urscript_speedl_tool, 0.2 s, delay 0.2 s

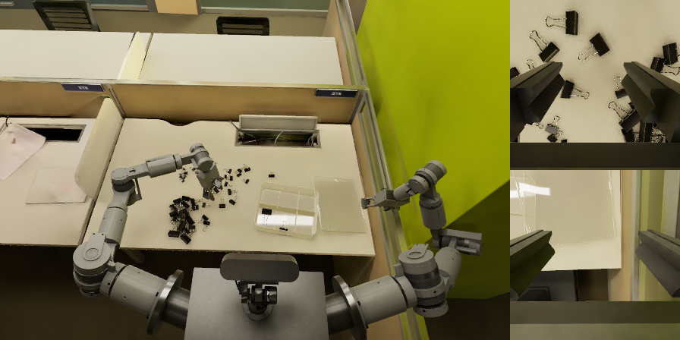R 506 1165 562, -2 97 24, 100 4 -7, 74. L -179 1335 717, 12 99 -3, -51 3 -86, 57. Camera 1437, 1 84 54, 100 -1 0

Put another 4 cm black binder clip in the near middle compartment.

speedl(in_tool([0.000, 0.000, 0.000, 0.00, 0.00, 0.00]), a=5) # right
rq_move(0) # right
speedl(in_tool([-0.183, 0.138, -0.014, -0.11, -0.13, 1.63]), a=5) # left
rq_move(64) # left
